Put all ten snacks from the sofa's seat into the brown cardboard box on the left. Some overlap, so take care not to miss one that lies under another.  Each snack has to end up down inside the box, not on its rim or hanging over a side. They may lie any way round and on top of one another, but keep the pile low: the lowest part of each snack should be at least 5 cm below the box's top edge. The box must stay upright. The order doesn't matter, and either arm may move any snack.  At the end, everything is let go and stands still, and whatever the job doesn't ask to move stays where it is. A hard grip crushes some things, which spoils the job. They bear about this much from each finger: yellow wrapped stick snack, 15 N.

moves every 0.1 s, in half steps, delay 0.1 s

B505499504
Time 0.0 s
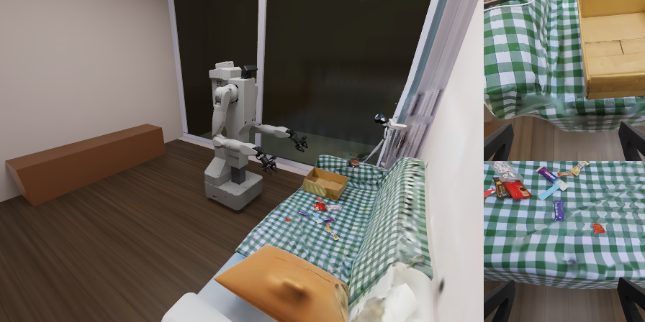C525 R570720653557564448442487420089e454686749 L662716770568563462442515420089e535686852 E500551

B510498506
R501498504 B514497508
B518497508
B519496508
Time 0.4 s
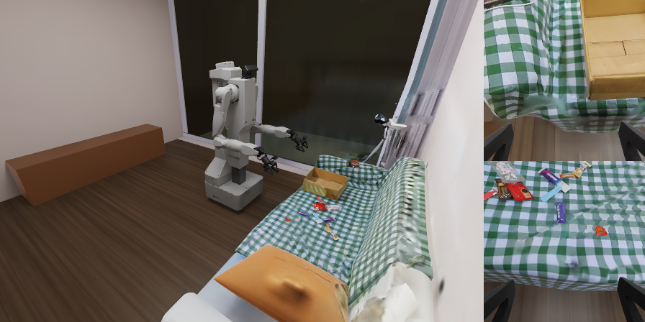C525 R573720653557564449443487419089e456686747 L664716771568563463443515419089e536686851 E500551

B520496509
B520496509
B520496509
B519496509
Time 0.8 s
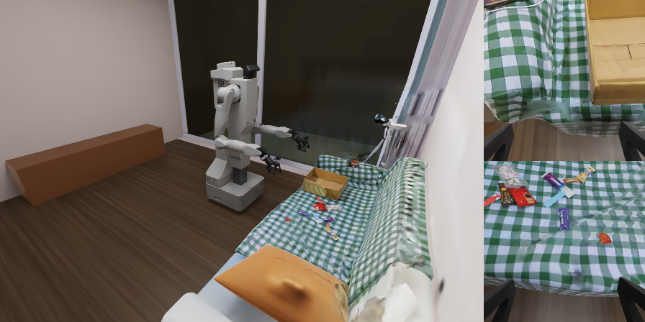C525 R581720650558564450444487418089e461686742 L669716771569563465445515418089e539686848 E500551

B519496508
B519496508
B519496508
B520496509
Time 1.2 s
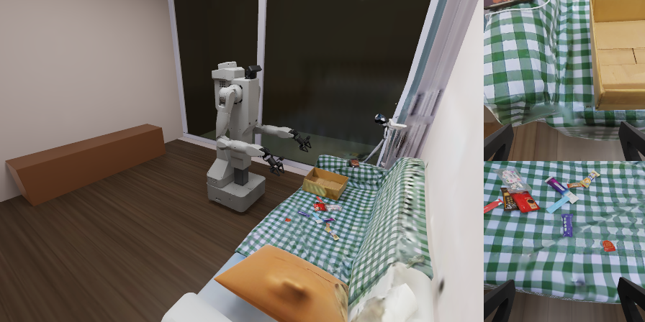C525 R586720648559564451446487417089e465686739 L672716770570563466446515417089e541686846 E500551

B520496509
B520496509
B520496509
B519496508
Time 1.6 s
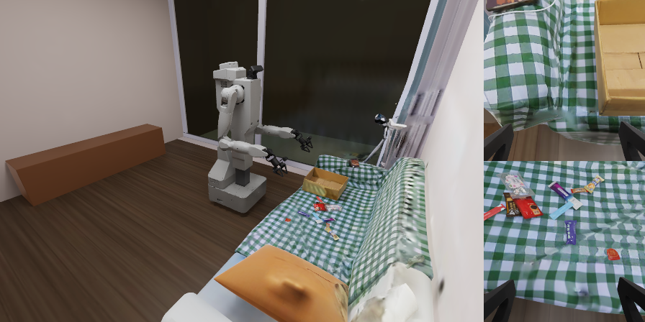C525 R592720647560564452447487416089e470686734 L676716770570563467447515416089e544686843 E500551

B519496508
B519496508
B519496508
B520496509
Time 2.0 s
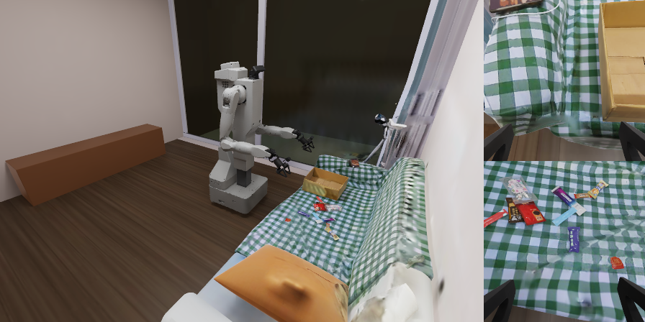C525 R599720645561564453449487415089e475686730 L681716769571563468449515415089e547686840 E500551

B520496509
B520496509
B520496509
B519496509
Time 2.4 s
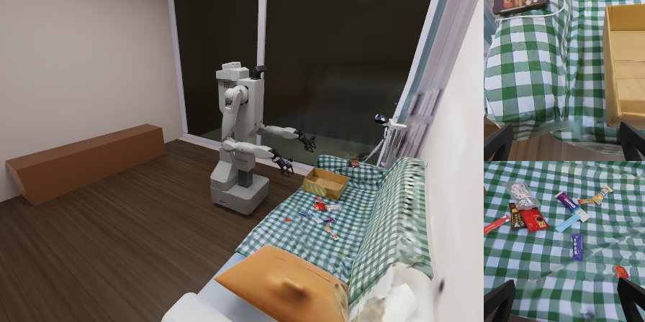C525 R606720643562564454451487414089e480686726 L685716769572563470451515414089e550686837 E500551

B519496508
B519496508
B519496508
B520496509
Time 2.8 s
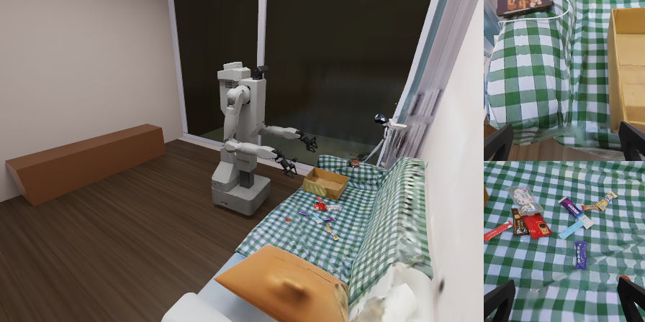C525 R612720641563564456452487413089e485686722 L689716769572563471452515413089e553686835 E500551

B520496509
B520496509
B520496509
B519496508
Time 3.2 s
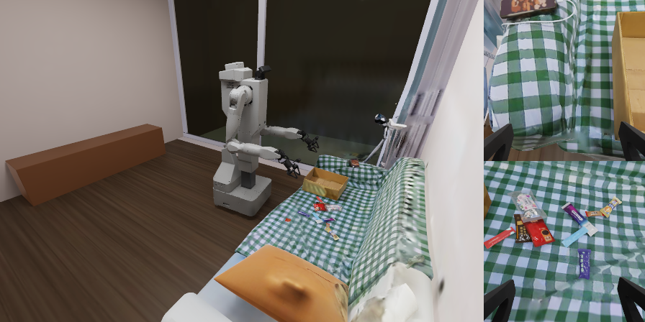C525 R618720640563564457454487412089e489686719 L693716769573563472454515413089e555686833 E500551

B519496508
B519496508
B519496509
B519496509
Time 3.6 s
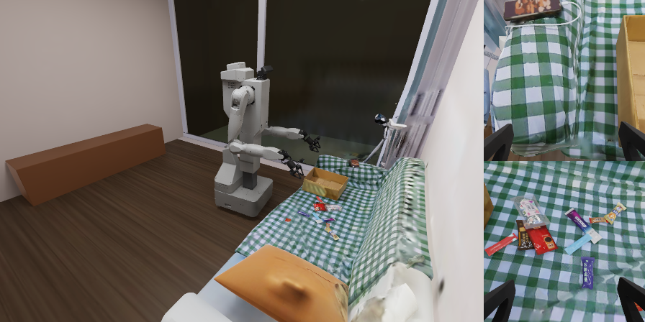C525 R624720639564564458455487412089e494686715 L697716769573563473455515412089e558686830 E500551

B520496509
B520496509
B520496508
B519496508
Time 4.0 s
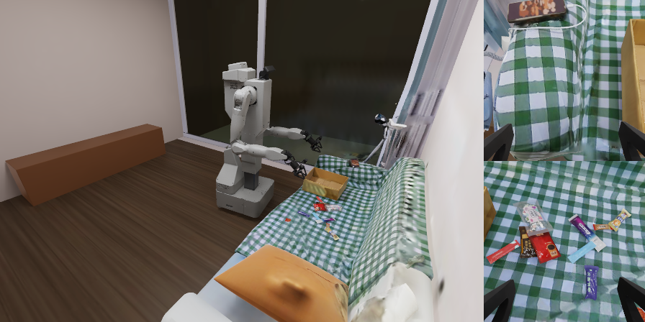C525 R631720638565564459457487411089e500686712 L701716769573563475457515411089e561686828 E500551

B519496509
B519496509
B519496509
B520496509
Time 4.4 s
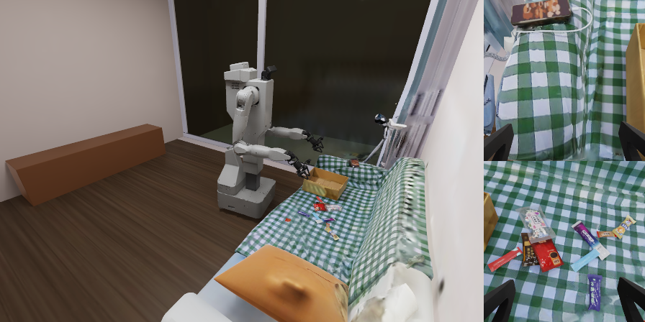C525 R637720637566564460458487410089e505686708 L705716770574563476459515410089e564686825 E500551

B520496508
B520496508
B520496508
B519497508
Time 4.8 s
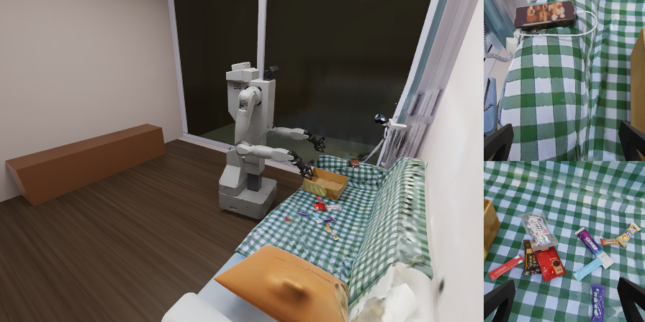C525 R643720635566564461460487409089e510686705 L709716770574563477460515409089e567686823 E500551

B519497509
B519497509
B520497509
B520497509
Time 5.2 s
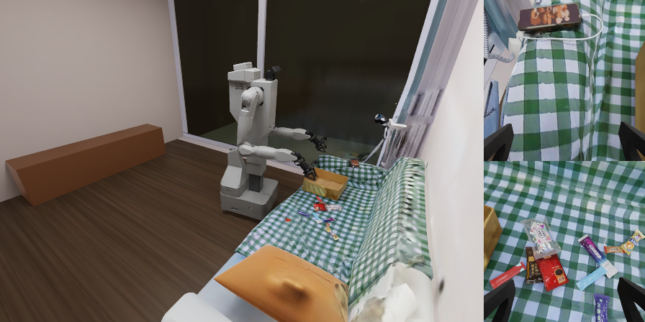C525 R650720635567564462462487409089e515686701 L713716770575563479462515409089e570686821 E500551

B520497508
B520498508
B520498508
B520498509
